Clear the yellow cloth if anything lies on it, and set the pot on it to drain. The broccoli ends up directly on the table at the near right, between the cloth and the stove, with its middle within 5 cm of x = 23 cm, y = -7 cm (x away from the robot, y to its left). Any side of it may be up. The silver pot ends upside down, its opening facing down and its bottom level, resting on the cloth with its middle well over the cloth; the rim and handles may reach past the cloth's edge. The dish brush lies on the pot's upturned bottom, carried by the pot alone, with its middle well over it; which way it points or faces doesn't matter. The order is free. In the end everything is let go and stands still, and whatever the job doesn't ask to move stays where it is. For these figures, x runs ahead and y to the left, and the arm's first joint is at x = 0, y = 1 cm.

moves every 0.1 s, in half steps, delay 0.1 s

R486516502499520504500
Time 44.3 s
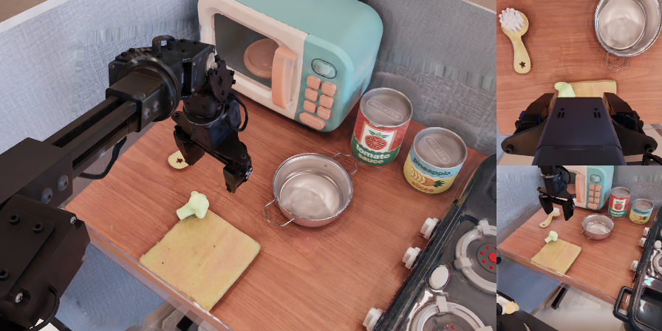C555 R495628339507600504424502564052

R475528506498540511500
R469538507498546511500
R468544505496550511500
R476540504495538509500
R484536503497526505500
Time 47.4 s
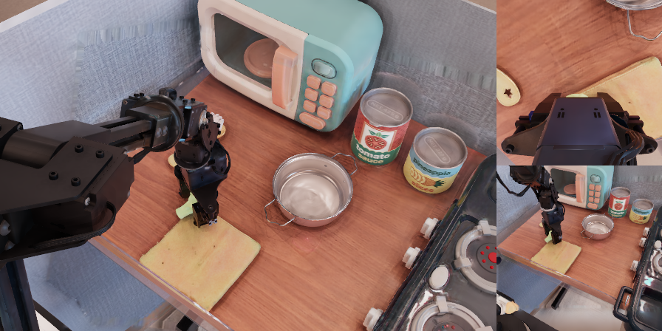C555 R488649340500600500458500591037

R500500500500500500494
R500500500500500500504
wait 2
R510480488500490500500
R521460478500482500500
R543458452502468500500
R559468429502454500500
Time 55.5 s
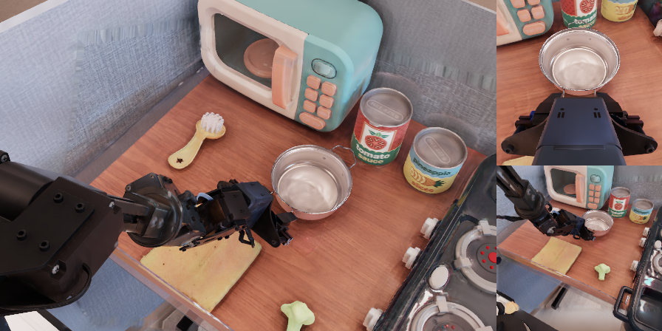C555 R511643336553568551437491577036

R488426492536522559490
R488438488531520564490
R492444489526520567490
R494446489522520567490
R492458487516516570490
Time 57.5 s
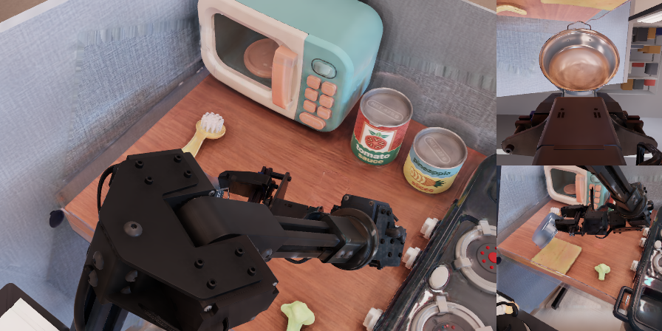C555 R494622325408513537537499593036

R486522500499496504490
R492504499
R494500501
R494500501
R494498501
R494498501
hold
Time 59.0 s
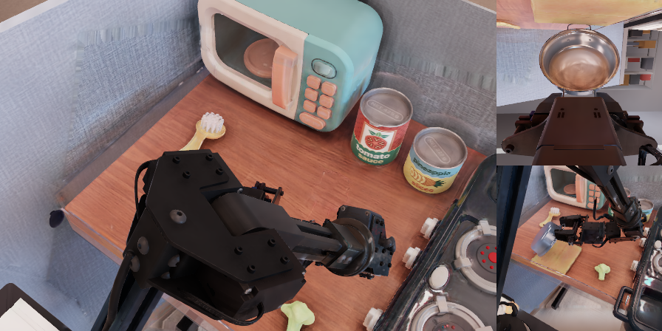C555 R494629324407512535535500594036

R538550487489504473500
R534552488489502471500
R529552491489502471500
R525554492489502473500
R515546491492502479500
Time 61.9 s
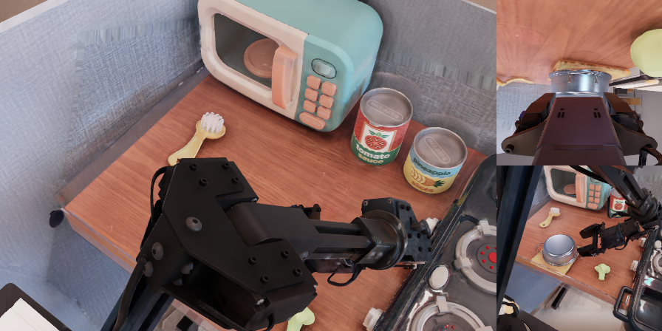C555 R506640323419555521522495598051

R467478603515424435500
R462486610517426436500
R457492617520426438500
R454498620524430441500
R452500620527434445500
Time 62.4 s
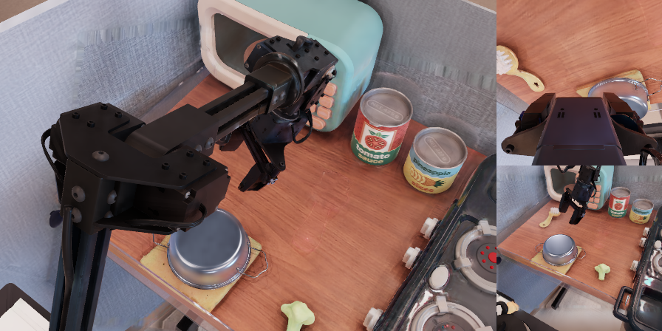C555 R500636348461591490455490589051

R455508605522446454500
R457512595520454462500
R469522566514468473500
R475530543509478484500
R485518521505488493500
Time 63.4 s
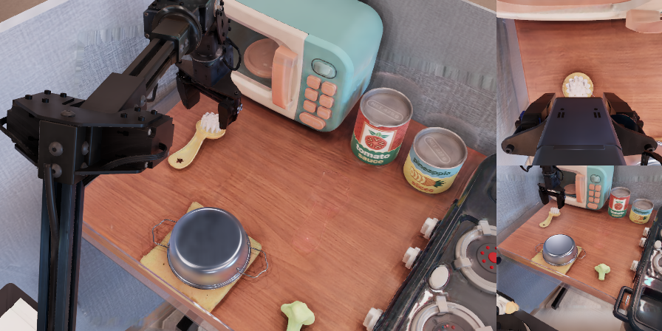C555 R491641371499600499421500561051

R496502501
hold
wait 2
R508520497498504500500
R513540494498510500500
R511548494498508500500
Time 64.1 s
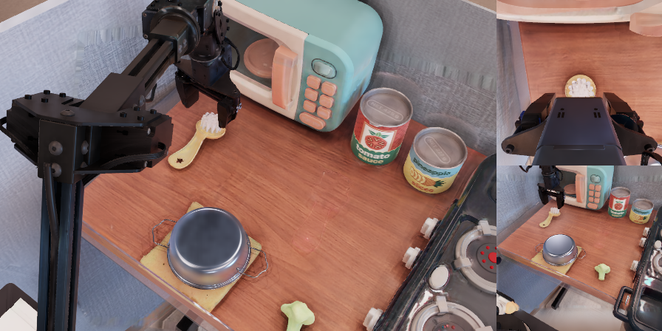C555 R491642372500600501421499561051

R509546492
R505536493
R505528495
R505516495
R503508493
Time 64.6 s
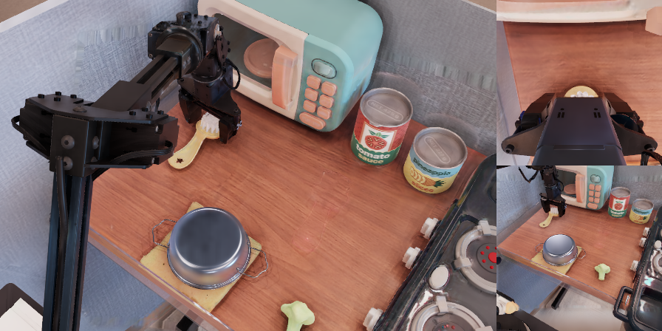C555 R491650372500600501421499561051

R505502495
R506502497
R506502497
R506502497
R506502497
R502502498
hold
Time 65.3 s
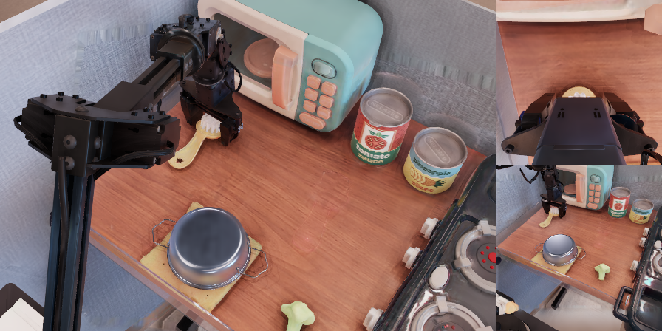C555 R492651372500600501422500562051

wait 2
R500500498498500500494
R502502498498502500494
R500500500500500500487
R500498500500500500487
R500498500500500500487
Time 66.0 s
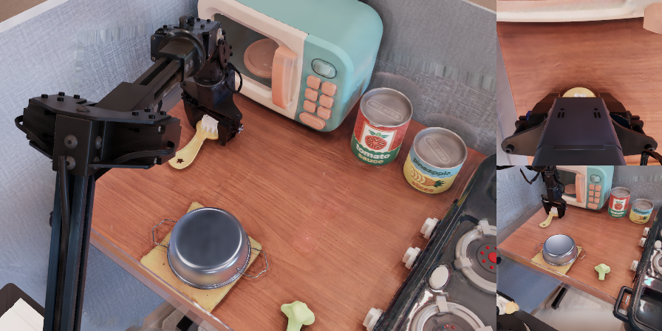C555 R492651372500600500422500563041

R500498502500500500487
R500500500500500500494
R500500500500500500494
R500500500500500500494
R500500500500500500504
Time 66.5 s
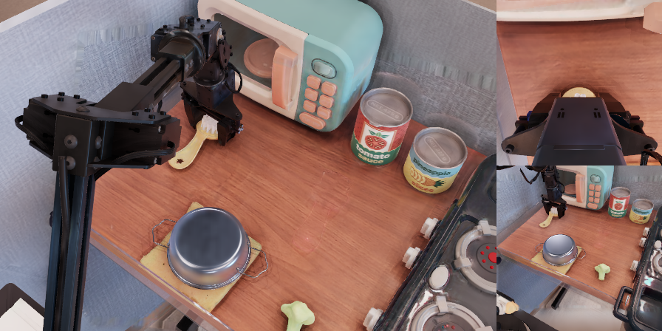C555 R492651372500600500422500563040

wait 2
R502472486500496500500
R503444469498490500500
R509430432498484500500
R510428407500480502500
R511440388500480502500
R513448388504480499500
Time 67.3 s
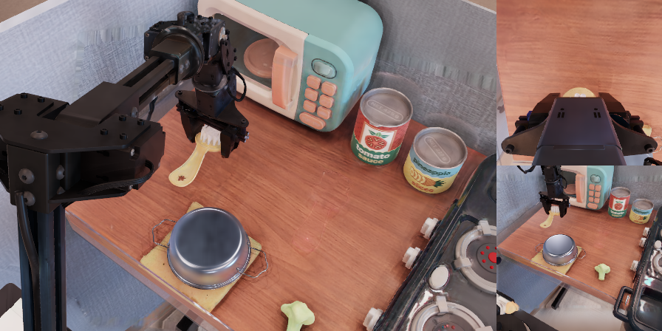C555 R493640356499600496414501552038

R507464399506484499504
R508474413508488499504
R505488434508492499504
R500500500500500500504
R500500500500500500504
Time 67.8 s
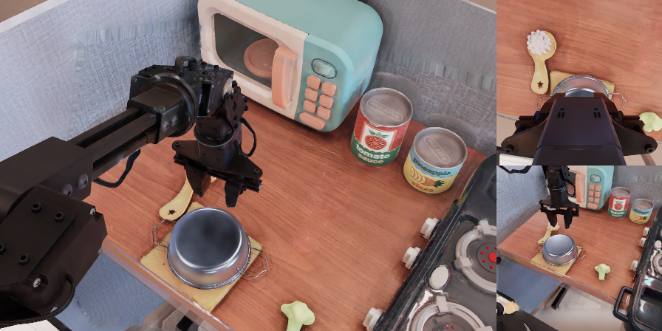C555 R496634335499600498409500541027

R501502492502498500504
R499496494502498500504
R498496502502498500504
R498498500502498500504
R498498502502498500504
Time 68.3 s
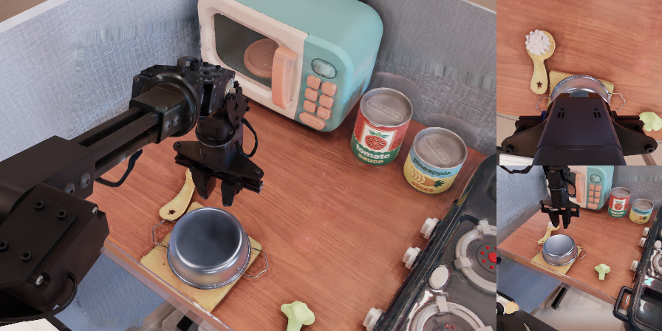C555 R496634335499600498409500541017

R498498502502500500504
R498500500502500500504
R498500502502500500504
R498500500500500500504
R498500500500500500504
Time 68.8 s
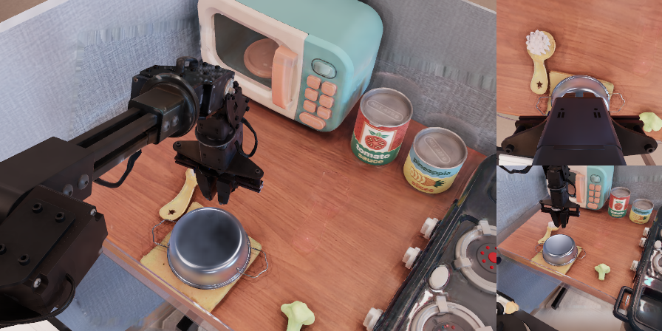C555 R496634335500600499409500541006

R500500500500500500504
R500500500500500500504
R500500500500500500504
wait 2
R485506531500506500540
R472514560502512500540
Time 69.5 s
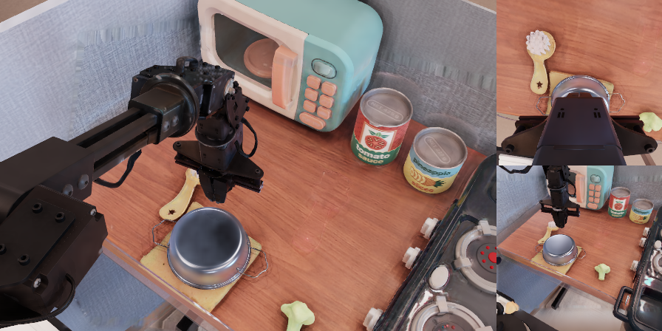C555 R496634335500600499409500542006

R464522573502512500539
R464526575502514500519
R474530559502510500507
R480532540502506500500
R489520520
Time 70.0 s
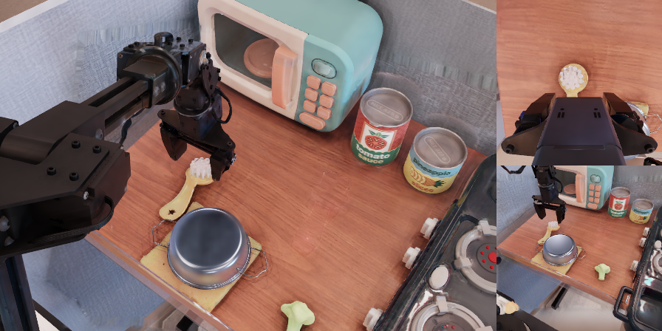C555 R489639350500600501415500553051

R496508511
R499500506
R499500504
R498502502
R499502504
R499500504
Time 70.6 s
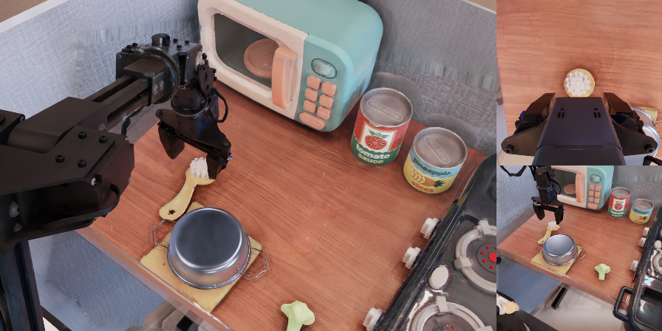C555 R488641351500600501416500554051

hold
hold
hold
R507516503
R513532506500502500500
R508544499496504503500
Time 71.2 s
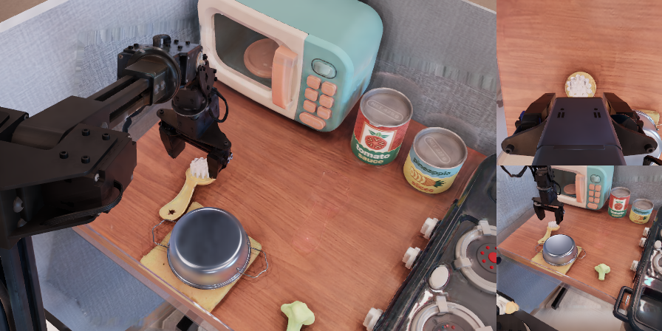C555 R488643352500600501416500554051

R501544496497504505500
R499538494
R501528496
R503514495
R503506493
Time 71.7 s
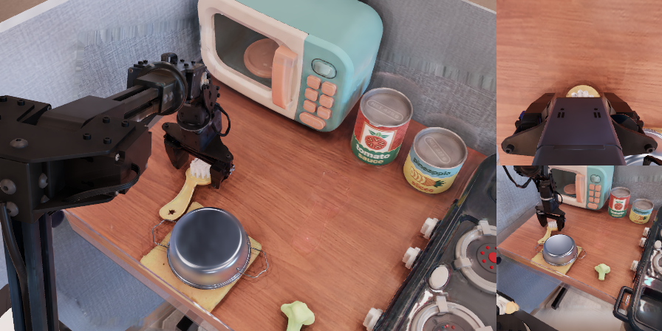C555 R489650354500600501416499554051

R501502496
R503502495
R503502495
R502502498
hold
hold
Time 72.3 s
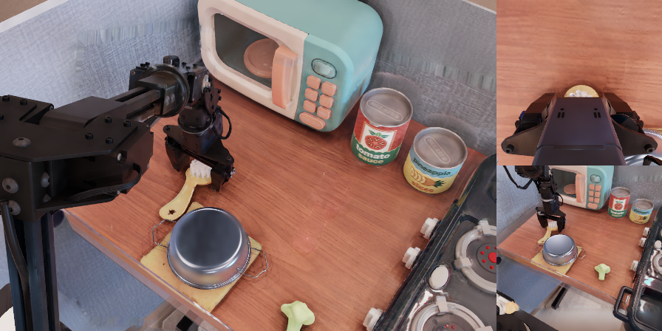C555 R489651353500600501416499555051

hold
R500500500500500500492
R500500500500500500492
R500500500500500500485
R500500500500500500485
R500500500500500500485
R500500500500500500492
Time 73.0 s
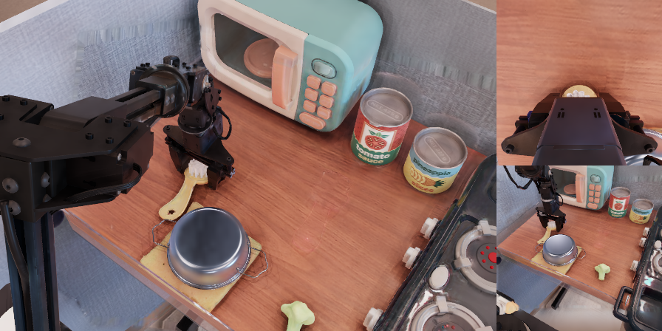C555 R489651353500600501416499555040

R500500500500500500492
R500502500500500500492
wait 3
R502472510502500498490
R502446522506498497490
R504420513
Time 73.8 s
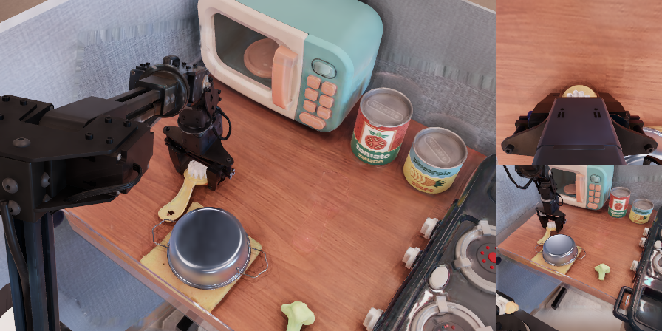C555 R489650353499600499416500555040

R507396507506496499490
R514420463504486497490
R522450425504474497490
R521476411502474500490
R522492417504478499490
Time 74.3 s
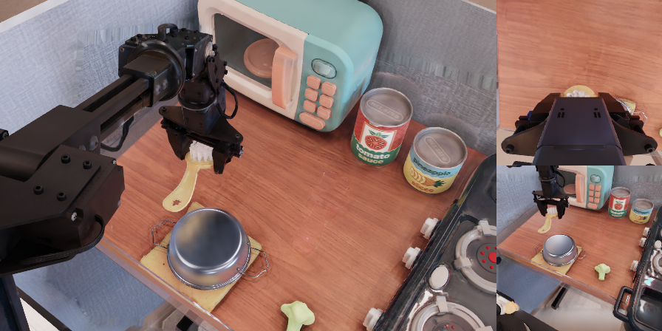C555 R492634345500600501409499542040

R517498434502484498490
R512496451502488498490
R508496476502492498490
R505494493
R502494502
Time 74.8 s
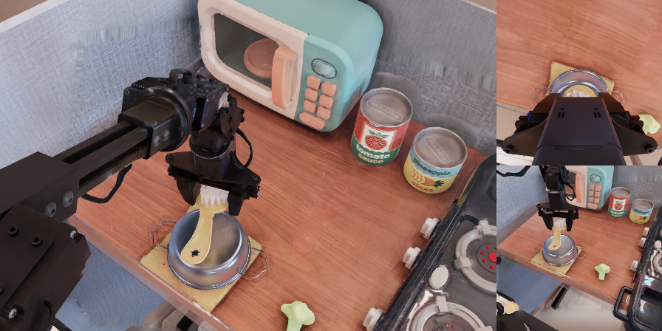C555 R495634332499600502405499531040

R502494502
R502494502
hold
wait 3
R498522498
R495542497498500502490
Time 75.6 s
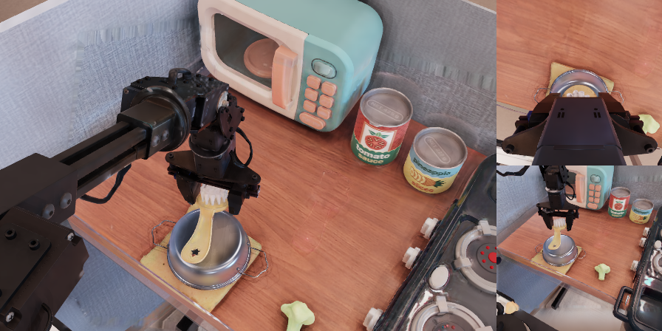C555 R495633333500600503405499531040

R495542493
R495534493494502501490
R497518496
R498510498
R498506498
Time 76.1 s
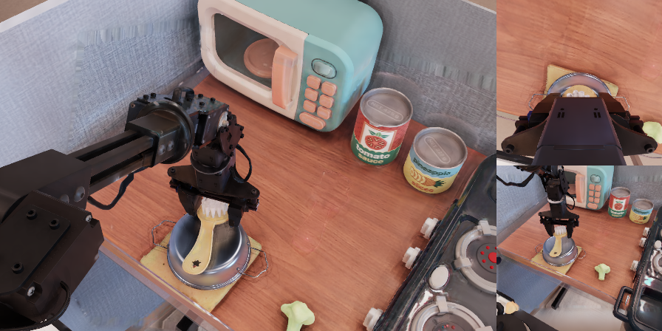C555 R495639332500600502405499531040

R498506498
R500504498
R500504500
R498504500
hold
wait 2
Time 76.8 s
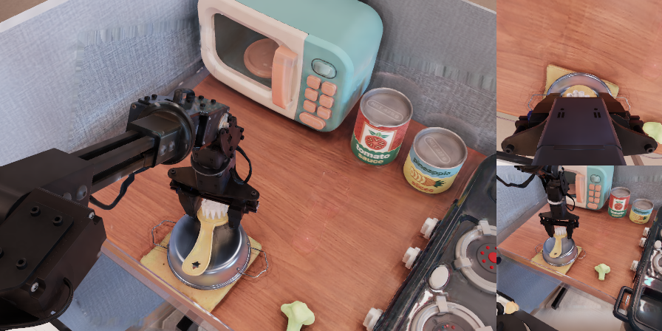C555 R495640332500600502405499532040

R500500500502500502514
R500500500500500502513
R500500498500500500509
hold
hold
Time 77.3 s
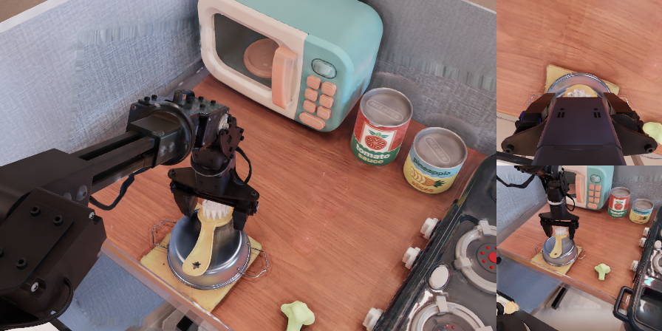C555 R494640332500600502405499532051

hold
R501468506502498498500
R500440512506498497500
R497412531506498497500
R498394549
R499408555504498497500
R501422551500498498500
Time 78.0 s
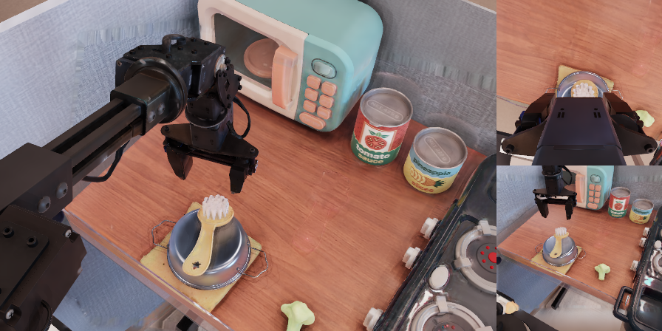C555 R494624337499600501405499531051

R500442538
R501460530
R501478516
R499492508
hold
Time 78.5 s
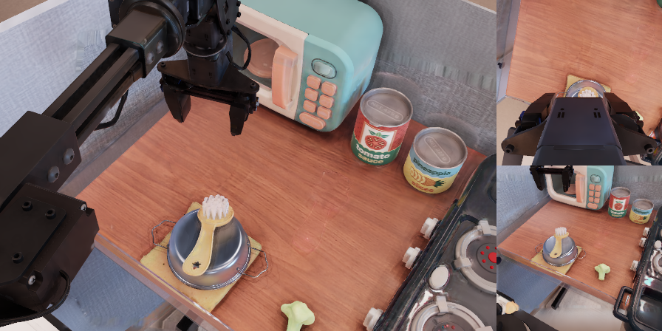C555 R494613344499600502405499531051

hold
hold
hold
hold
hold
hold
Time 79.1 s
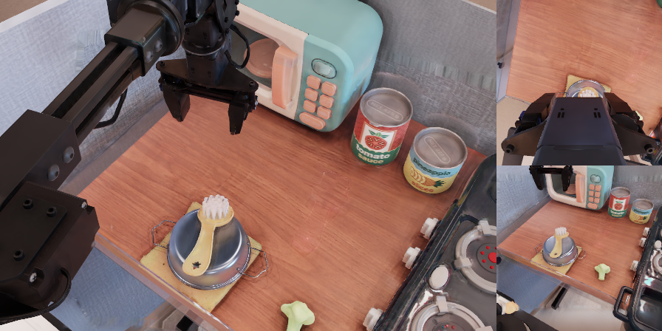C555 R494612345500600501405499531051

hold
hold
hold
hold
hold
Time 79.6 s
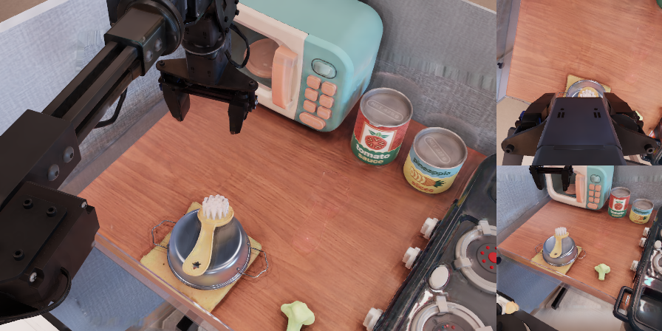C555 R494612345500600501405499531051

hold
hold
hold
hold
hold
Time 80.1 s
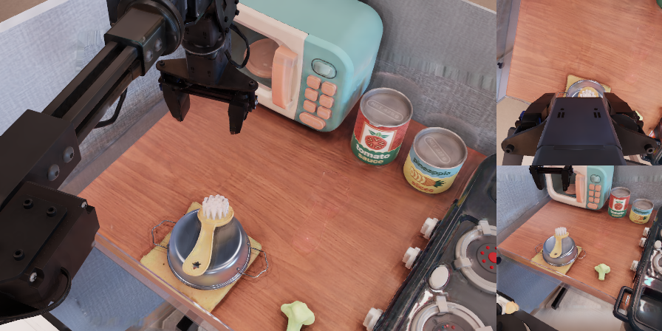C555 R494612345500600501405499531051

done
